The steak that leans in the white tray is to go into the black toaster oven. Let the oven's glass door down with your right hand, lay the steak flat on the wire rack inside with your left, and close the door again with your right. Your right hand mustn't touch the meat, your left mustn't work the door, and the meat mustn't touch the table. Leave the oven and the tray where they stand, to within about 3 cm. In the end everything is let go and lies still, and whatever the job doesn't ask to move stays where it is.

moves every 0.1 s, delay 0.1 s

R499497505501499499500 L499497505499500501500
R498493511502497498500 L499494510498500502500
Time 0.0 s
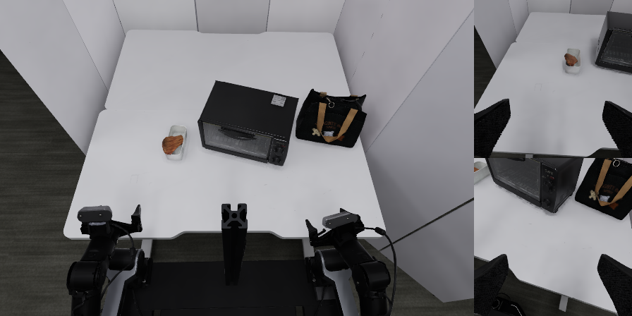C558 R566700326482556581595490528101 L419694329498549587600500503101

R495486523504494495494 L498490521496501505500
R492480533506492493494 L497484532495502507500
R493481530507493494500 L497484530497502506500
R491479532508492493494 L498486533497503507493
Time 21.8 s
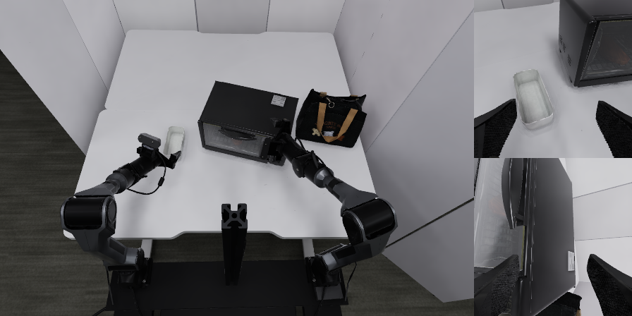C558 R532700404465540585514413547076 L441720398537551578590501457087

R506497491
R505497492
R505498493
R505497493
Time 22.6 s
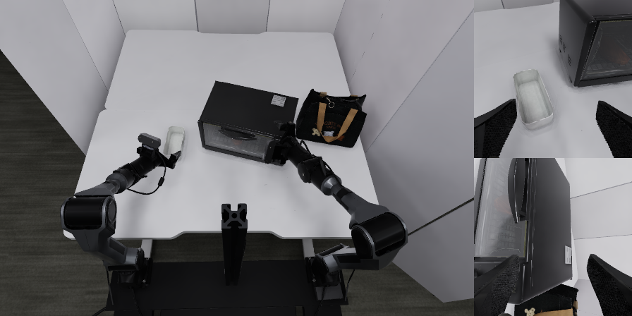C558 R535696398466540585513413547076 L441720398537551578590501457087

R502501498
R502502499
R502502499
R501502499
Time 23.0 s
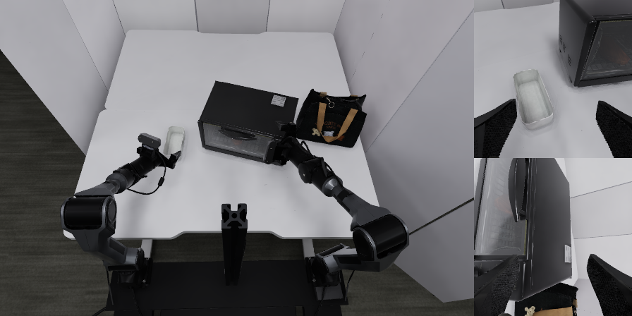C558 R535695398466541585514413547076 L441720398537551578590501457087

R501502500
hold
hold
hold
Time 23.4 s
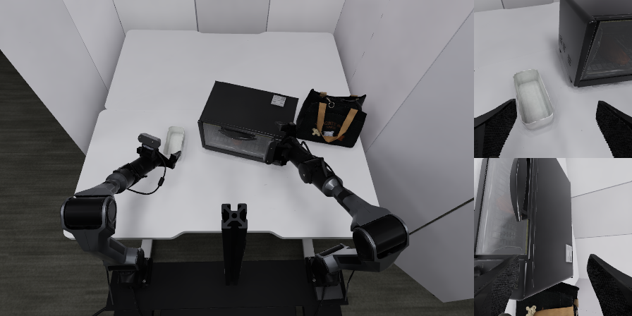C558 R535696397466541584514413548076 L441720398537551578590501457087

hold
hold
hold
hold
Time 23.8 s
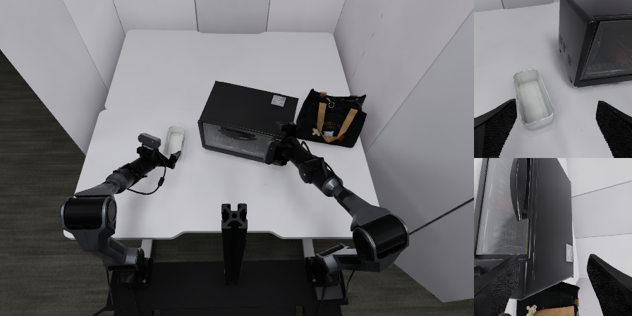C558 R535696397466542584514413548076 L441720398537551578590501457087

hold
hold
hold
hold
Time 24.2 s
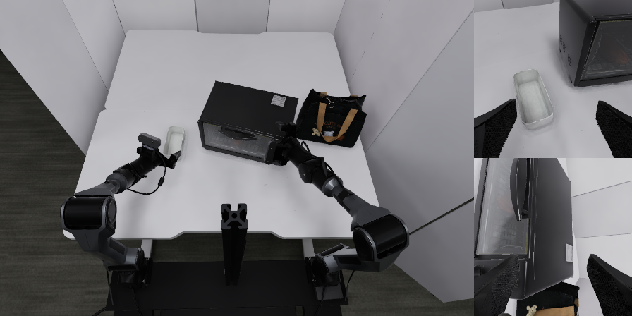C558 R535696397466542584514413548076 L441720398537551578590501457087

hold
hold
hold
hold
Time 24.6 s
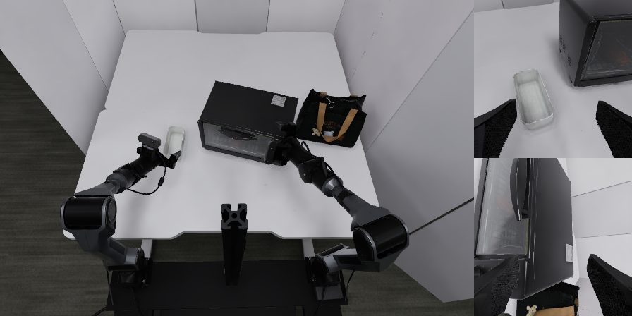C558 R535696397466542584514413548076 L441720398537551578590501457087

done
